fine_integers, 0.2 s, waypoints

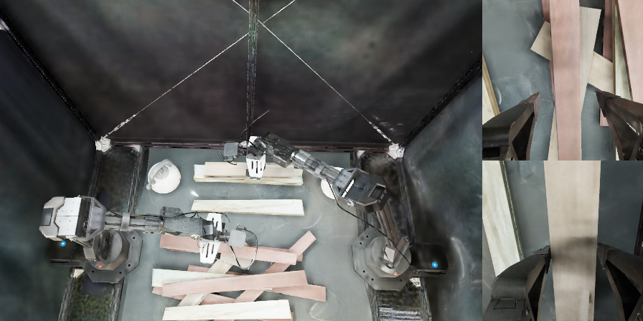R 292 -6 107, -1 23 -97, 100 0 -1, 49. L 19 90 111, -3 -25 -97, -99 11 0, 62. Camera -190 11 1251, 41 1 -91, 3 -100 0
29203,-625,10654,-20937,-20901,-2370,4862,1863,8989,11117,19626,-21922,2427,6236

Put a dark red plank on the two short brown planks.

29603,-446,11020,-20824,-20888,-2504,3730,1770,8057,10809,19721,-21883,2495,6280
